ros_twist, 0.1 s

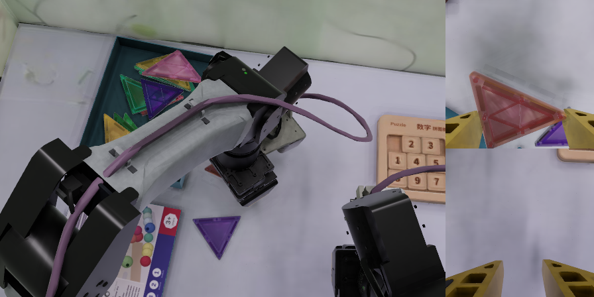R 183 -160 127, 34 3 -94, 9 -100 0, 30. L 312 10 46, -1 1 -100, -76 -65 0, 61. Camera 56 -2 817, 35 4 -94, 11 -99 0

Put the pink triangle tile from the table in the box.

right_twist: {linear: {x: 0.000, y: 0.000, z: 0.000}, angular: {x: 0.00, y: 0.00, z: 0.00}}
right_gripper: {position: 0.030}
left_twist: {linear: {x: 0.073, y: 0.124, z: 0.015}, angular: {x: 0.00, y: 0.00, z: 0.00}}
left_gripper: {position: 0.054}
